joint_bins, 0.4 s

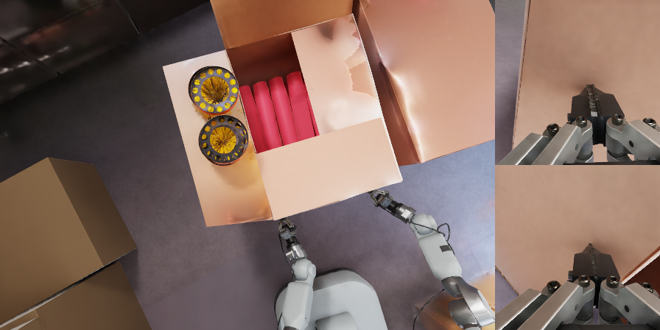R joints -39 62 1 28 8 32 -31, 586 -292 431, 72 48 -50, 66 -70 29, 0. L joints 47 -78 24 -51 -65 -32 -24, 569 142 425, 89 9 -44, 27 -88 38, 0. Camera 723 268 1794, 8 -2 -100, -24 -97 0

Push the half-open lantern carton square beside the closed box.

130 127 131 132 130 126 130 0 126 127 128 125 128 127 128 0
